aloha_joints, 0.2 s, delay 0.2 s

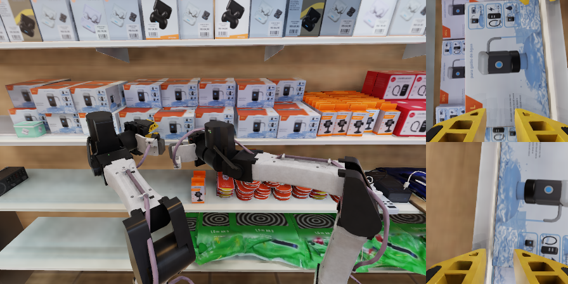R joints 61 89 82 3 30 -92, 308 153 304, 85 52 -5, 1 9 100, 20. L joints 39 61 65 2 73 87, 298 269 344, 84 -55 3, 5 3 -100, 22. Camera -318 74 568, 92 1 -39, 1 -100 0
[0.688, 1.062, 1.140, 0.033, 1.274, 1.518, 0.23, 1.063, 1.553, 1.436, 0.059, 0.519, -1.614, 0.22]

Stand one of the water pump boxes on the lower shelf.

[0.704, 1.064, 1.144, 0.020, 1.299, 1.503, 0.22, 1.079, 1.515, 1.446, 0.067, 0.498, -1.610, 0.22]
